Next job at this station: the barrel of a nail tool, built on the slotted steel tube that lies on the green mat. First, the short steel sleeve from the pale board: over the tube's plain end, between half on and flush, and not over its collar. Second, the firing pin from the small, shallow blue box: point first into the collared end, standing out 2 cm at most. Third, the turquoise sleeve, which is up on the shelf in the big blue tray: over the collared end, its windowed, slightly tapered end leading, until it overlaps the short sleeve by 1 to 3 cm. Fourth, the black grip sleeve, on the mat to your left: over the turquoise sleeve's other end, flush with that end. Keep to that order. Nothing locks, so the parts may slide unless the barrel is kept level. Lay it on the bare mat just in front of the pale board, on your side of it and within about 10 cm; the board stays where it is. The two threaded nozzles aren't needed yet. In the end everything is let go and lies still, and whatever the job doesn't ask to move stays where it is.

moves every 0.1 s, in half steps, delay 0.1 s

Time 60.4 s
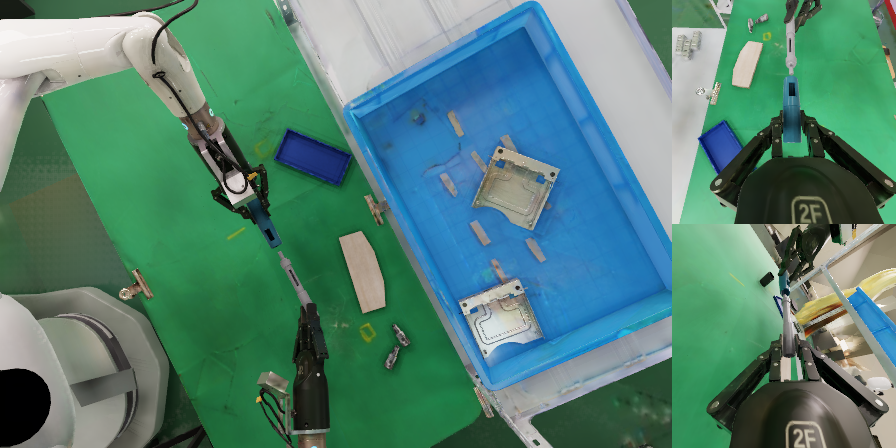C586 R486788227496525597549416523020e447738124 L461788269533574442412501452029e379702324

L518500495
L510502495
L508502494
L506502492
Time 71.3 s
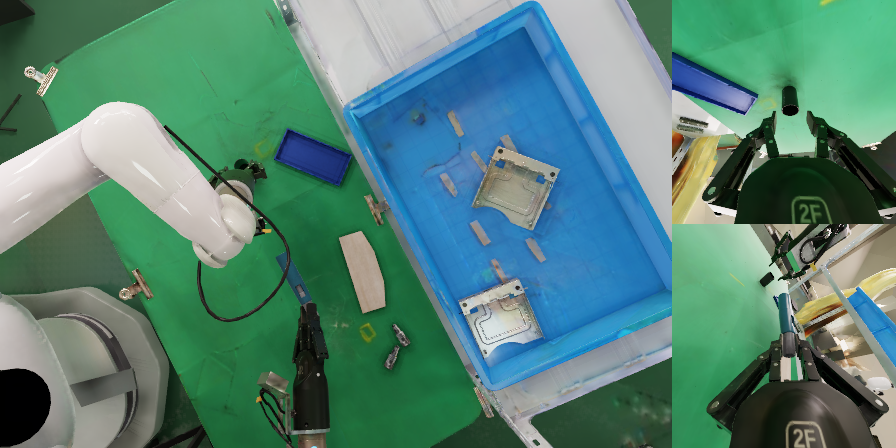C586 R486788227496525597549416523020e447738124 L446800299491592538403500477052e426686291

L502498502
L502498502
L502498502
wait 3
L502510504
L502520506502502500500
L498534508
L498542506e500522498
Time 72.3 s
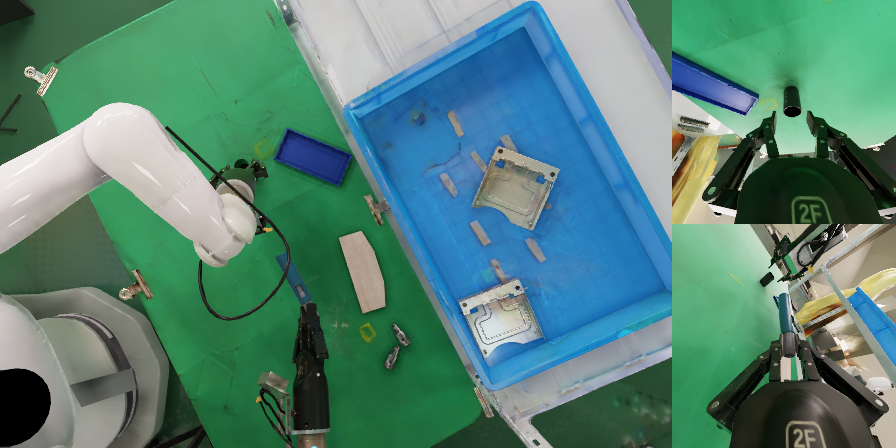C586 R486788227496525597549416523020e447738124 L446803300491592539403500477052e426688291

L500540504e500522498
L498534502
L498522500
L500512500
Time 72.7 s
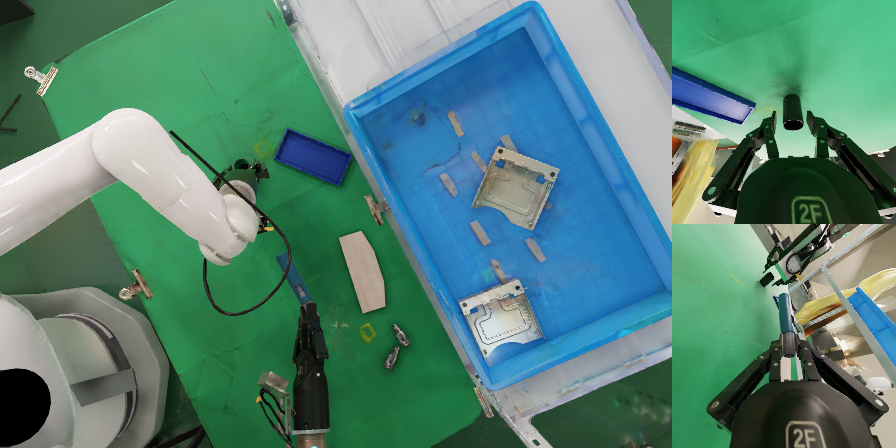C586 R486788227496525597549416523020e447738124 L446810300491592539403500477052e426694291

L502504500500500500460
L500502498500500500460
L500502498500500500461
L498502498500500500468
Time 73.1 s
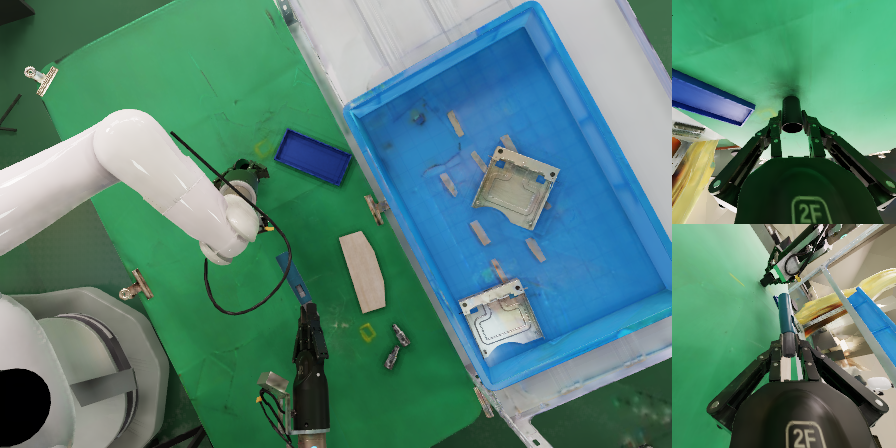C586 R486788227496525597549416523020e447738124 L446811301491592539403500477033e425695291

L500502498500500500468
L500500498500500500468
L500494498e502482500
L500488500
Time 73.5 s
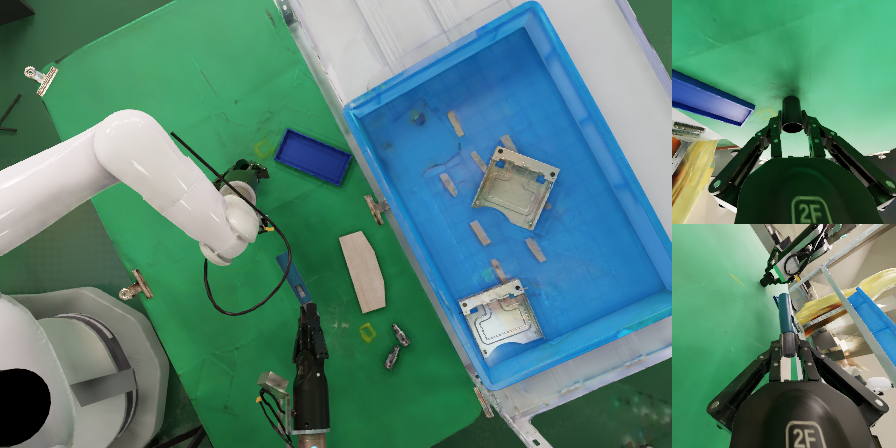C586 R486788227496525597549416523020e447738124 L446811300491592539403500477033e425694291

L502476498494500498490e495454514
L502466496490500495490e488438527
L504456496484496493490
L503454490476496495490
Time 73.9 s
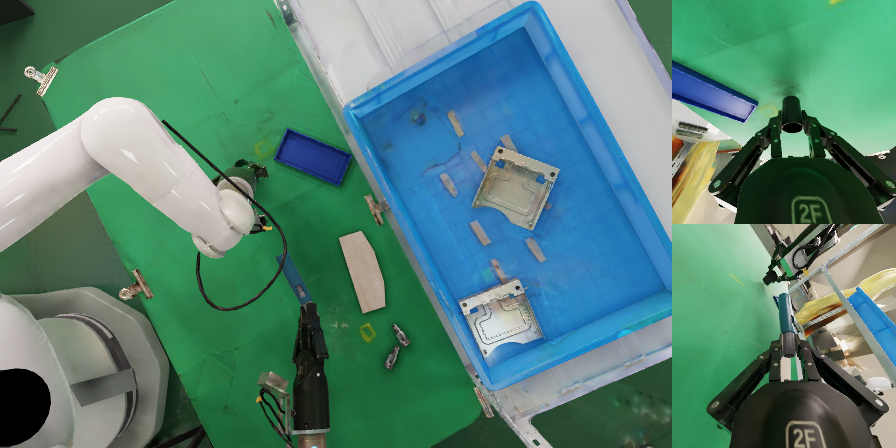C586 R486788227496525597549416523020e447738124 L447805299493594534403501477033e423687295

L509454485468496492490
L511456479465494490490e436450564
L514462475465494488490e430458560
L516468471465494486490
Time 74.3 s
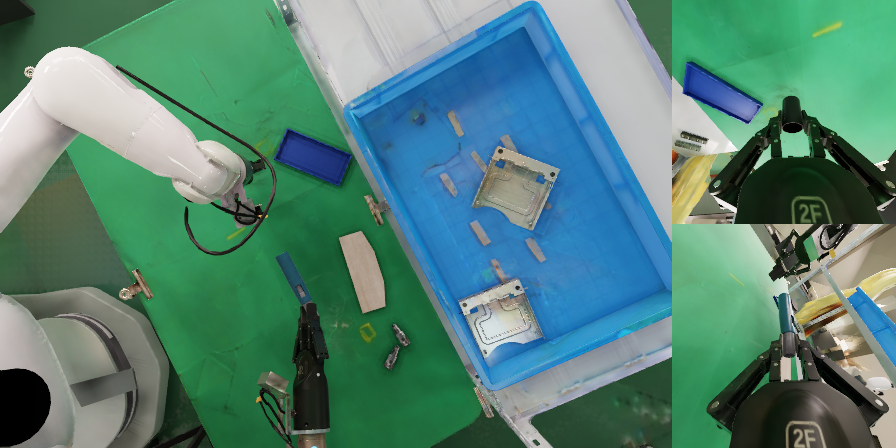C586 R486788227496525597549416523020e447738124 L448796295498599511403501476033e412678308

L516480463465494484490
L520484459465494482490
L519490453465496482490
L519492451465496482490
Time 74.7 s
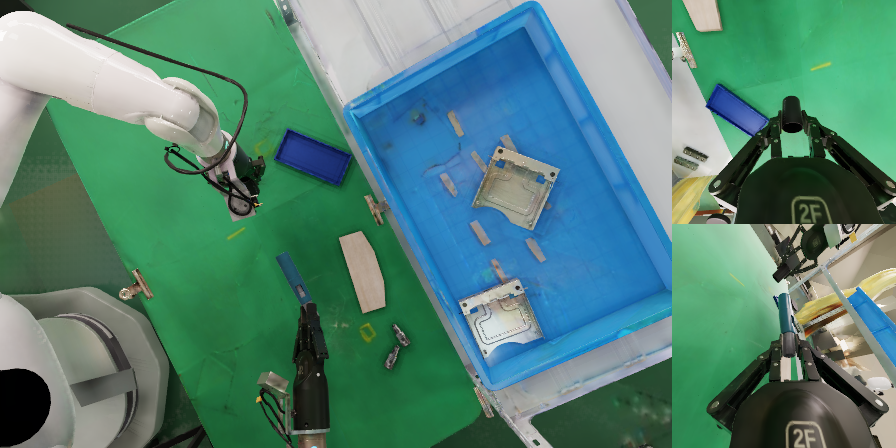C586 R486788227496525597549416523020e447738124 L453792287510598486404506473033e397679318

L519494451465496480490
L519492453467494480490
L519492455469492480490
L519490453469494480490
